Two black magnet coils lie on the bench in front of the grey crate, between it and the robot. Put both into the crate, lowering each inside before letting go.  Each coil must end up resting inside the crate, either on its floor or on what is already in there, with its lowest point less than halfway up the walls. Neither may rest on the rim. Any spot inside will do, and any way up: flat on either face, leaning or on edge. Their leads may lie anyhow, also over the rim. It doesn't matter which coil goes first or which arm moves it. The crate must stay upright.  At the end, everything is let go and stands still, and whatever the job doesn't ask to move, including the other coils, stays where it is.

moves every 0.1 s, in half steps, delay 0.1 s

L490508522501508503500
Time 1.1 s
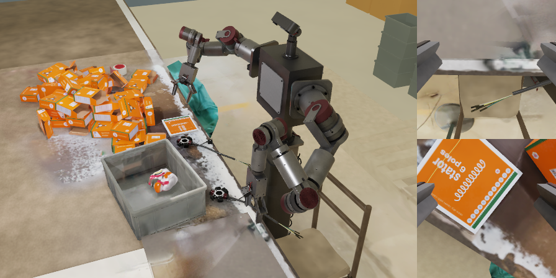C534 R461777756470595489417480552082e482734812 L544777536498600499466500594082e582732510

R504504501 L484520539500514504500
R504504501 L471532566501522509500e493500506
L464540587501530513500e488504510
L463542595501534513500
L461542601501534513500
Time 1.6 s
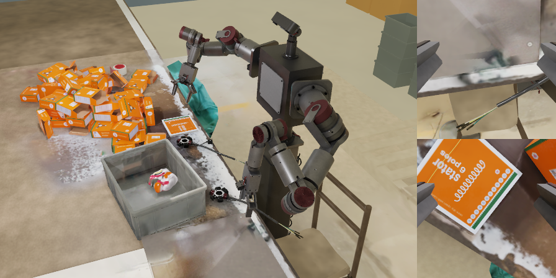C534 R461777756470595489417480552082e481734812 L537784552489599502485496599082e579734514

L461542605501534515500
L462540608501534515500
L464538608502534518500
L464538608501532520500
L473538601499530519500
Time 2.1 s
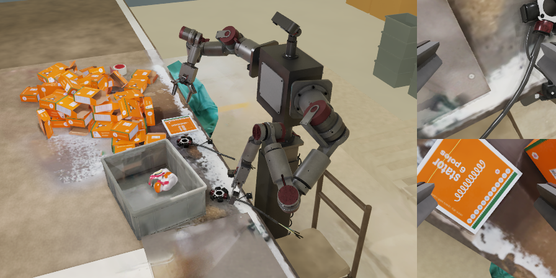C534 R461777756470595489417480552082e482734812 L525793581474596509517495598082e572743525

L478534594499528521500
L484526571500522517500e511540538
L490520550499516515500e518536532
L497514525500506506500
L501508503
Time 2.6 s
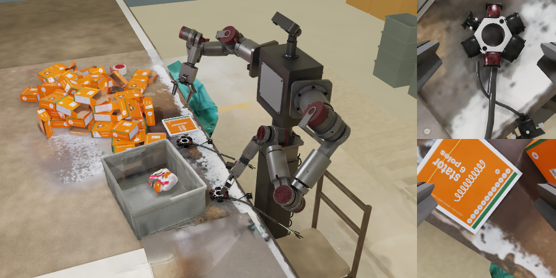C534 R461777756470595489417480552082e482734812 L520799601461591516537499593082e573751535

L502504494
L502504494
L500504494
L500504494
L501502496
hold
L503526499
L503548497
L504562495
Re499474521 L500568494
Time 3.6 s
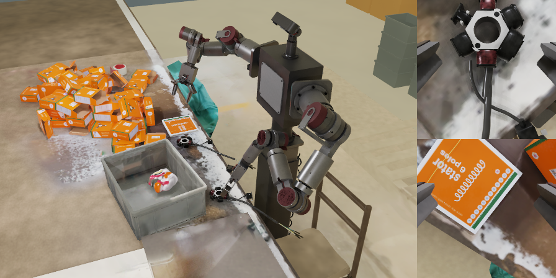C534 R461777756470595489417480552082e481734813 L520806602461590517538499592082e576754535

Re497468525 L489550500e526520510
R494496504 L476530508e505518521
L476516512
L479504511
L487500506
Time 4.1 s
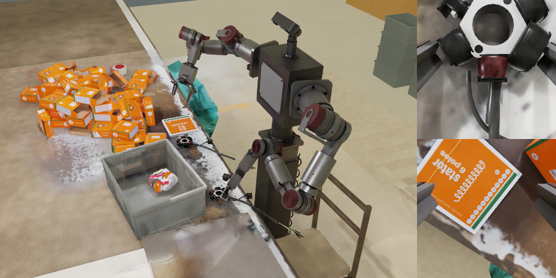C534 R461777756470595489417480551082e481731815 L516816602462591516538499593082e581757536

Re500482513 L497500503
R502510477495496496500e500490511 L500500500500500500480
R501520456491494490500 L500500500500500500480
R508538426483490487500 L500500500500500500482
R515550403476486489500 L500500500500500500482
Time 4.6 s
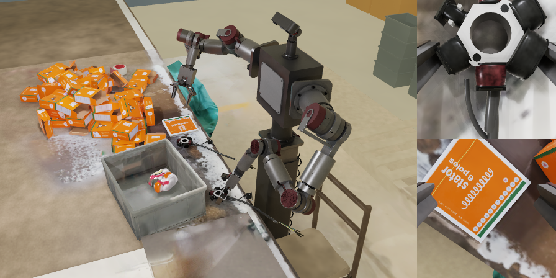C534 R461780749474595483414486549082e482731816 L515816603462591516538499593082e580757537

R524556394474486495500 L508474495500500500482
R533556395475488497500 L520448492e496502505
R534554402477488500500 L521416489e478498513
R531550409476488502500 L522394491
R528538429480490501500 L512402496
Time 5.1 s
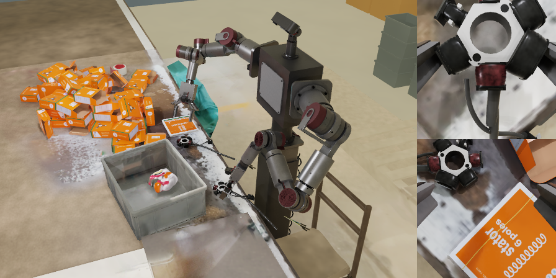C534 R466793722479589459408497540082e488741816 L520804601463591516538499593082e577756538

R524532451487494500500 L503418499
R513518475494498500500 L497454501
R508506495 L495486502e493502512
R504502500 Le503508510
hold
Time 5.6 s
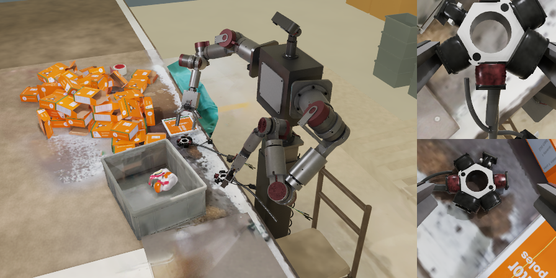C534 R469798714480585451407499537082e493745816 L521790600462591516538500592081e568753542

hold
hold
hold
hold
hold
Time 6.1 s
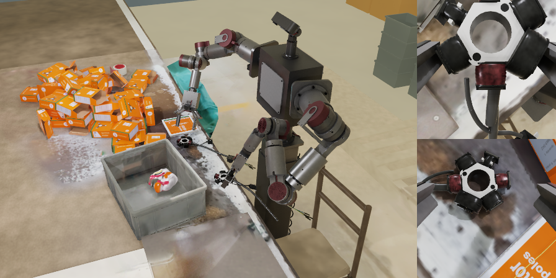C534 R470798713480585451407500537082e493745817 L521790600462591516538500593081e567752543

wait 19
R504522500 L489478502498504499490
R509546499 L475456504496508499490
R513564499498500499500 L451426505492514499490
R514570497 L436406506490520498490
R507552486 L418402504489520500490
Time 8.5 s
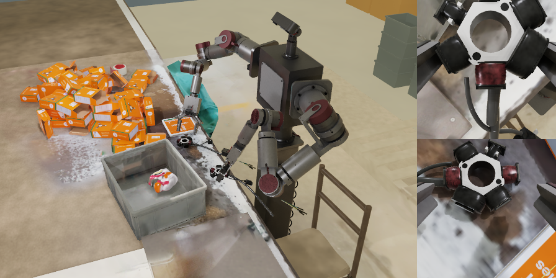C534 R471807712480584450407500536082e496747818 L514780601465593515546503589081e557744546

R498532471 L406408499489518502490
R492514469 L395424495490514503490e451400501
R495504475 L386438490492510504490e463408501
R497500486 L381458481492506504490
R500500494 L379472481495506502490
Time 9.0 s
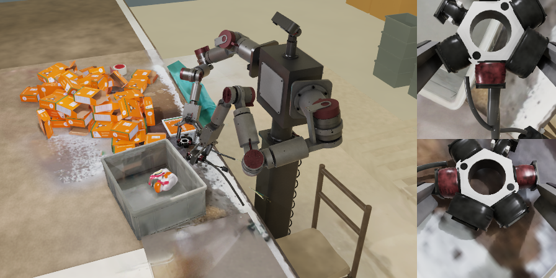C534 R471814707480584450407500537082e498752814 L488761600466593512559511580081e542721550

R501500498500498500480 L383498476497502503490
R500500500501498498480 L386522473
R500500500500500500481 L405554473502494501490
R500500500500500500481 L422578473504490501490
R505476510500500500481 L449604481507484498490
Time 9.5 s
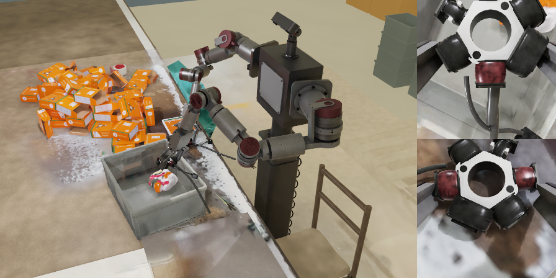C534 R470814707481584450407501536082e497751813 L459766593464593511559514579081e539714554

R508448520 L467618490510482497490
R505416525500500500487 L482626496511480498490
R505394525e471474498 L492630499511478498490
R499402515e468484482 L502622501511482500490
R500500500 L500500500500500500490
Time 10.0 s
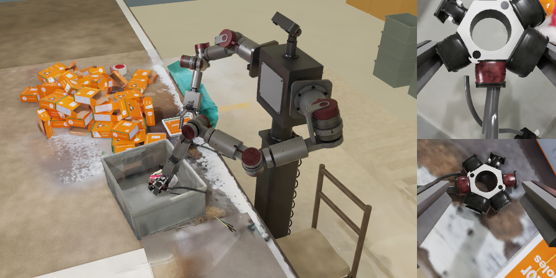C534 R473796712482585450407501536062e493747815 L451797592462592513544506590081e542726557

R500500500 L500500500500500500490
R502480507 L490514503503494503490
R498486499 L504518500
hold
hold
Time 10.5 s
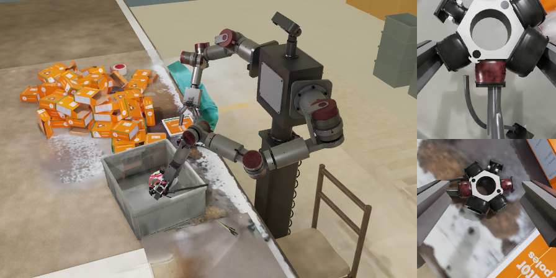C534 R473793712481584449407501536062e492746814 L451800591462592513543505590081e544729557

hold
hold
hold
hold
hold
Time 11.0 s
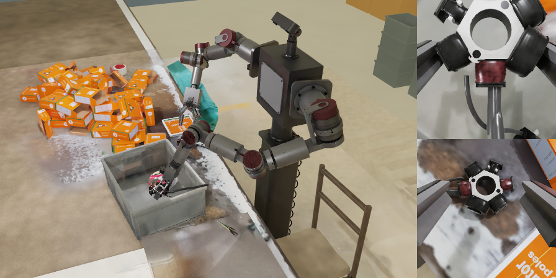C534 R473793712481584449407501536062e492746814 L451800592462592513543505590081e544730557

hold
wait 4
R498512499500490500520 L502530501504496501490
R496524500500480500520 L506558500506492500490
R496536505503476499514 L509568499507492498490
R493542506503470499500 L504564500506492500490
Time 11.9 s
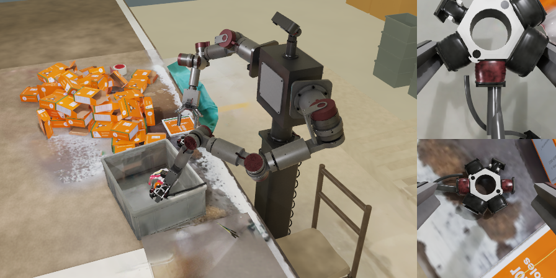C534 R472796712486584448403499525080e493745816 L451807592461591514539502592080e546733557

R495542502501476498500 L504548501504494500490
R494540504501486498500 L504534500503496499490
R500552500500492500500 L501514503
R501564496 L502506501
R503552482
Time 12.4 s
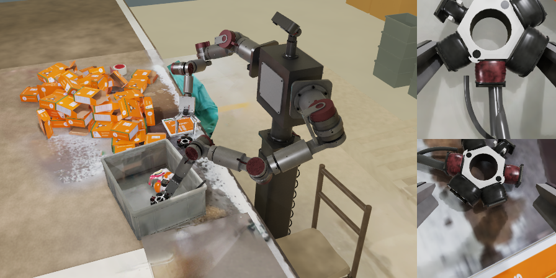C534 R471808712495585447400499509081e495746817 L452816592460590515535500594080e548737558

R502532467
R501514464
R498504470
R500500483
R500498494
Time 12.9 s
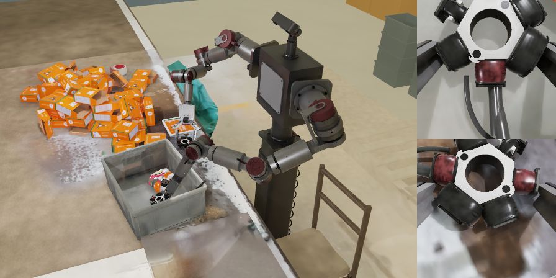C534 R471815706495585447400500509082e496752812 L451816592460590515535500594080e548737558

R501498498500500500480
R501500498500500500480
R501500498500500500482
R500500500500500500482
R500500500498500499482
hold
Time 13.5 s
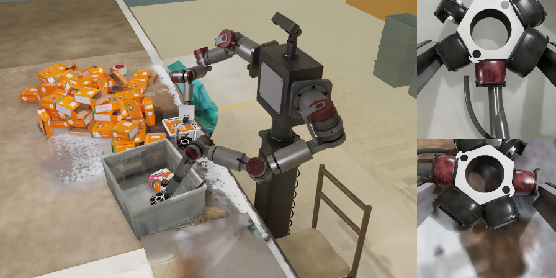C534 R470815706495585447400500509081e496752812 L451816592460590515535500594080e548737558

hold
R502474511
R502450524
R500418530
R500392530
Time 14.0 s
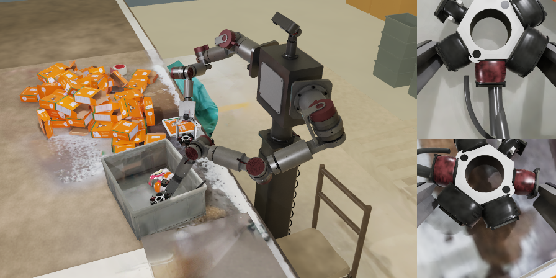C534 R472808709496585448400501509081e495749814 L451816592460590515535500594080e548737558

R497402518
R495420509
R495456502
R496486499
hold
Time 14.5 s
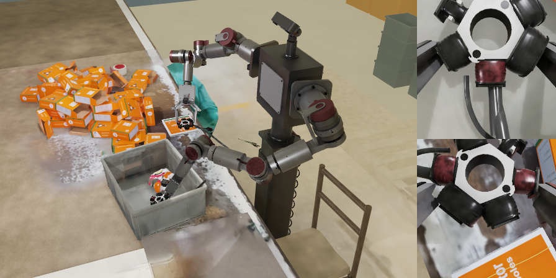C534 R471790713495585448400500509081e488742814 L451816592460590515535500594080e548737558

hold
hold
hold
hold
hold
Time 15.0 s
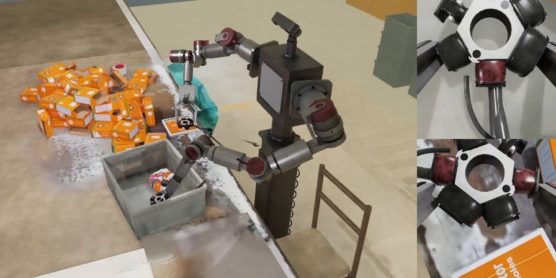C534 R471789713495585447400500509081e488742814 L451816592460590515535500594080e548737558

hold
hold
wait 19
L500498500500500500514
hold
hold
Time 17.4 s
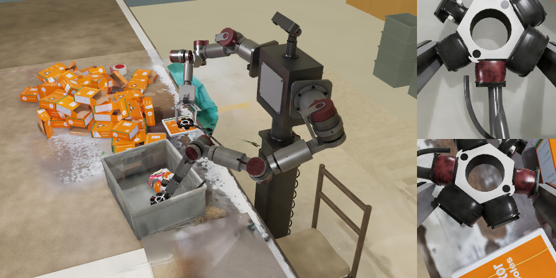C534 R471789712495585447400500509081e488742814 L452816592460590515535500594081e548737558

hold
hold
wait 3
L508472496499500497500
L513444494500500494500
R493486478499504497490 L514406492503502492500
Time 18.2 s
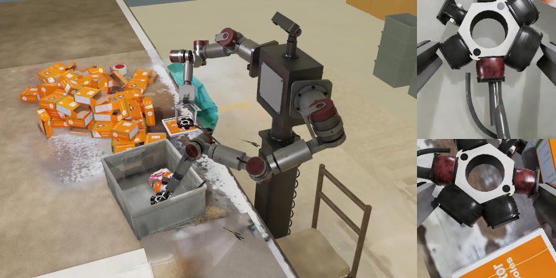C534 R471789712495585447400500509081e488743813 L453812592461591515535500593082e547736557

R488472457497508497490 L515378488500502494500
R479450424491510497490 L520366486501500498500
R473438405489514494490 L527366484503500499500
R472432391488518493490 L553384477
R470432386485518494490 L576404468503502499500
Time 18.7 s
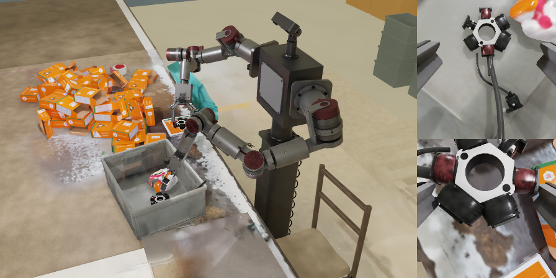C534 R467779697494582444402506521081e480744797 L460781589466592517536496593082e544725549

R471438383485516494490 L599426464501502496500
R474444381486518493490 L611440460500500496500
R475454378486520491490 L616444462
R476460376488520491490e506498381 L618452463499500502500
R476472374491520490490e518500377 L614456468497500509500
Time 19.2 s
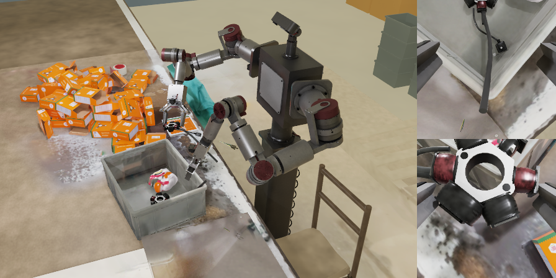C534 R458766667488576436409517538081e473743769 L488762581468593518537495593082e550724535

R481484372492522488490 L612460467496500511500
R479500373493524489490 L590470476496500511500
R476514376495524490490 L565480481497498509500e531482456
R478540387500524489490e549494403 L533490491498500506500e525476460
R479560401503522491490e556494406 L509496493
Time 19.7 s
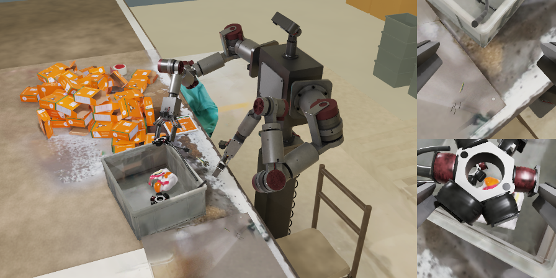C534 R450766635480574435423529557080e479740742 L512754574460590516535499594082e558724524

R485592426507518488490
R487608444507514486490
R485608471507512486490 Le509488486
R489602490507508488490 Le510486485
R492578497505506491490e520498480
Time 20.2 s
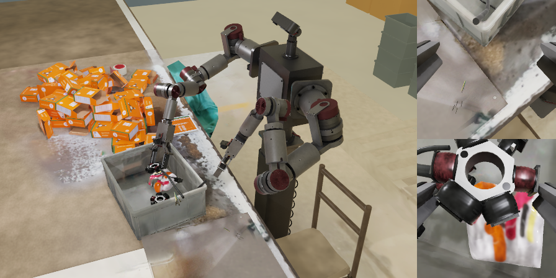C534 R444792621480580443436533570080e488738727 L512754574460590515536500593082e560722521

R497558501503504492490e519500484
R499538502
R499526502501500496490
R500512500
hold
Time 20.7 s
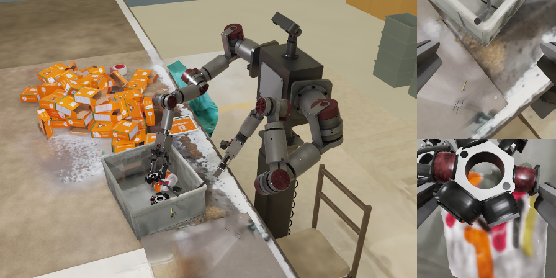C534 R443803620482581445439535571080e491738724 L512754574459590515536500593082e560721521

hold
hold
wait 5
R500500500500500500514
hold
hold
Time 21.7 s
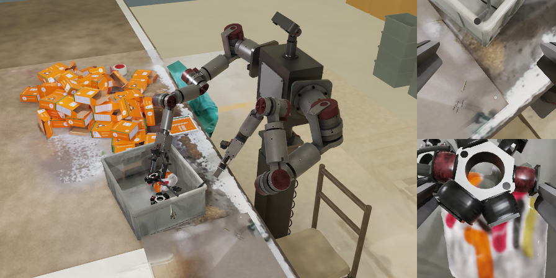C534 R443803620482581445439535571081e491738724 L512754574459590515536500593082e560721521

hold
hold
hold
hold
R500482506504506508500
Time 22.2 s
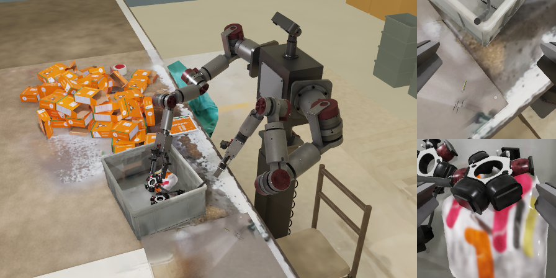C534 R443803620483581445439535571081e491738724 L512754574459590515536500593082e560721521

R500464513507510515500
R514432514507510522500
R524402511504510525500
R539392516501504520500
R550392525501498509500e515500488
